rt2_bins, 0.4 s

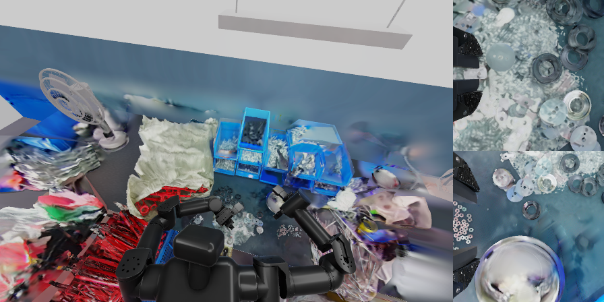R 380 -430 159, 13 11 -99, 64 -77 0, 58. L 349 -117 27, 15 -15 -98, -77 -64 -2, 15. Camera -48 -65 1234, 66 -2 -75, 1 -100 3

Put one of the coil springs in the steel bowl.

0 128 128 128 128 128 128 78 128 128 127 128 128 128 175
